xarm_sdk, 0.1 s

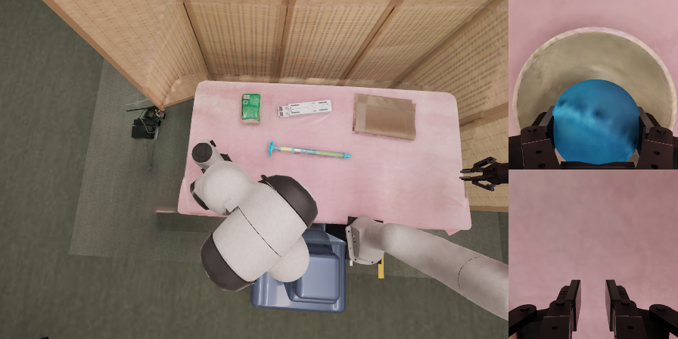R 298 -550 192, 2 25 -97, -100 10 0, 20. L 214 497 59, 1 1 -100, 63 -78 0, 51. Camera 89 305 1023, 14 2 -99, 13 -99 0
right.set_servo_cartesian([297.8, -549.6, 192.1, 179.8, 14.6, -95.6])
right.set_gripper_position(200)
left.set_servo_cartesian([213.8, 497.4, 59.2, -179.9, -1.1, 39.2])
left.set_gripper_position(512)

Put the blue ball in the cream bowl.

right.set_servo_cartesian([298.0, -549.8, 192.0, 179.8, 14.6, -95.4])
right.set_gripper_position(203)
left.set_servo_cartesian([219.2, 503.2, 47.8, -179.9, 0.0, 39.1])
left.set_gripper_position(699)
